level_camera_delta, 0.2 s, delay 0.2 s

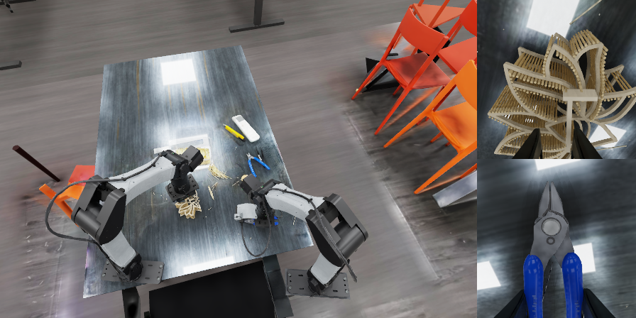R 101 935 307, 2 100 -1, -3 2 100, 35. L -186 891 379, -1 100 -3, 84 3 54, 21. Camera 949, 1 85 53, 100 -1 0

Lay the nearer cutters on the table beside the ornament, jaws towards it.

R463460523501493501465 L465418507510522499501
